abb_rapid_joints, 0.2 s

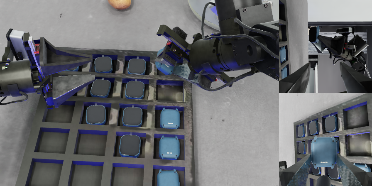R joints 30 105 77 -20 -23 42, 393 -7 138, 33 64 -70, 3 -74 -67, 38. L joints -1 106 29 80 68 -91, 335 127 159, 34 -94 2, -1 1 100, 49. Camera -34 -38 625, 58 11 -80, 19 -98 0
T_ROB_R: MoveAbsJ [29.8,105.0,76.9,-19.6,-22.7,42.4], vmax, fine, tool0;
T_ROB_R: g_MoveTo 37.7;
T_ROB_L: MoveAbsJ [-0.6,105.7,28.9,80.5,67.9,-91.3], vmax, fine, tool0;
T_ROB_L: g_MoveTo 48.7;

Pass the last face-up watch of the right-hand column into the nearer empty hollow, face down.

T_ROB_R: MoveAbsJ [33.7,112.7,91.5,-39.9,-9.0,34.2], vmax, fine, tool0;
T_ROB_R: g_MoveTo 26.8;
T_ROB_L: MoveAbsJ [-0.2,105.5,28.5,80.4,68.3,-91.3], vmax, fine, tool0;
T_ROB_L: g_MoveTo 49.4;
